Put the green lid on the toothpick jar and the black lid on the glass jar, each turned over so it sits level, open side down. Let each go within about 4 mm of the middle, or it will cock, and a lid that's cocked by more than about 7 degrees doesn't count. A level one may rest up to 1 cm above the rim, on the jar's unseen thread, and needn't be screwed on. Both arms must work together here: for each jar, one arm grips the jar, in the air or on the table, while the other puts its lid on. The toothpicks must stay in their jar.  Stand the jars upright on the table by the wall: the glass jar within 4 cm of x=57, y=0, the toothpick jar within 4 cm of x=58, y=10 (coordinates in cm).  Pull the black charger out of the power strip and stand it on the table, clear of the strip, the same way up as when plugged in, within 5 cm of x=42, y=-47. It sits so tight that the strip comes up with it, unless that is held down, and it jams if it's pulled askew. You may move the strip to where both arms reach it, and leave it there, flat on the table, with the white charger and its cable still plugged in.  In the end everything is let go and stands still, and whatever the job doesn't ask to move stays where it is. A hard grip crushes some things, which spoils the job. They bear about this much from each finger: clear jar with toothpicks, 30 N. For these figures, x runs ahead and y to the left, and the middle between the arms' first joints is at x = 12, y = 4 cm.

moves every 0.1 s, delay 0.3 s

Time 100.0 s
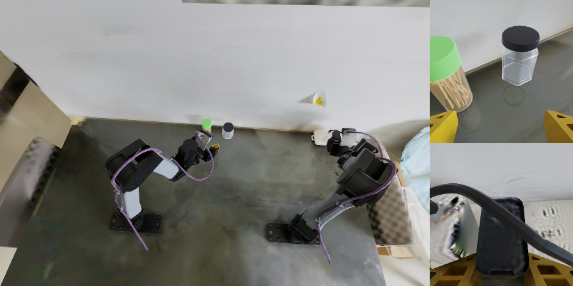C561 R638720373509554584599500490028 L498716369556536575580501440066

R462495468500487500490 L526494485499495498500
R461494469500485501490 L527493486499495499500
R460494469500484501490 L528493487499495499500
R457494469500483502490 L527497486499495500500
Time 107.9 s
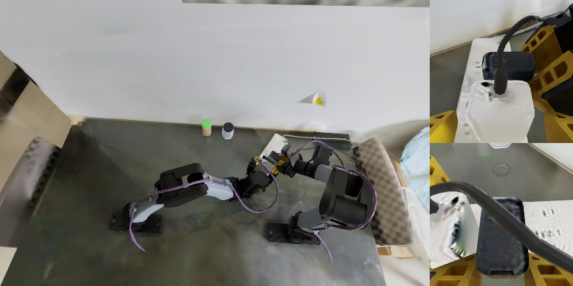C561 R568720349434554552562501578028 L558717342560533573577501436048

L499500500500499501486
L500500500500499500486
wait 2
L495510499499499504490
L492521497498500508490
L489529496497500510490
L486535496496500513490
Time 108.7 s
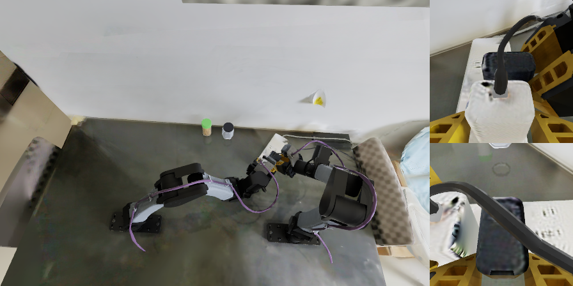C561 R568720349434554552562500578028 L558717342560533573577501437043

L485540495495500514490
L485540495495500514490
L483544494495501516490
L482547494494501517490
L481550494494501518490
L481552493494501518490
L480554492494501519490
L479557491493502520490
L478558491493501520490
L478558491493501520490
L479558491493502520490
L478558492493501520490
L478558492493501520490
L478558491493502520490
L478558492493502520490
L478558491493502520490
L479558491493502520490
L479558490493502520490
L479558490493502520490
R497487506506498503490 L479558491493502520490
R495474510511496505490 L478558491493502520490
R495475510511496505490 L478558491493501520490
R495475510511496505490 L479558491493502520490
R495475510511496505490 L478558491493502520490
R495475510511496505490 L478558491493502520490
R495476510511496505490 L479558490493502520490
R495475510511496505490 L479558490493502520490
R495476510511496505490 L478558491493502520490
R495477509510496505490 L478559491493502521490
R495479508509496504490 L478560490493502521490
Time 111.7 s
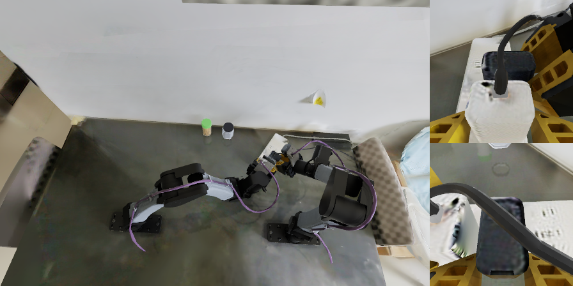C561 R568720349434554553562500578028 L558717342560533573578501437044

R495481508509496504490 L478561489492503521490
R495483506508496504490 L478563489492503522490
R495486505507497504490 L477565489491503522490
R495488504506497504490 L477567487490503522490
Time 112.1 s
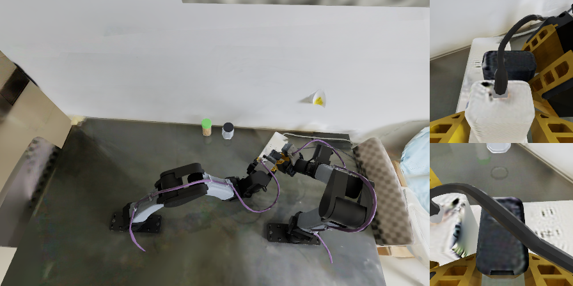C561 R568718350434552554562498578028 L558715343559531575578501438044

R496489503505497504490 L477568487490503522490
R496490502504498504490 L476569487489503522490
R496491501503498504490 L476569487489503522490
R495492501503497504490 L476570486489503522490
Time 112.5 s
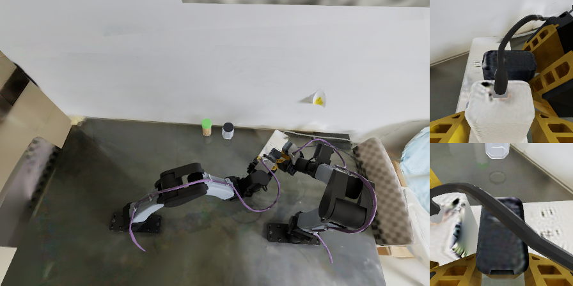C561 R568716351433550555562496579028 L558714344558529576579502439044

R496492500503498504490 L476570486489503522490
R495494500502498504490 L476571485489504523490
R495494499501498504490 L476572485489504523490
R496495499501498504490 L476572484488504523490
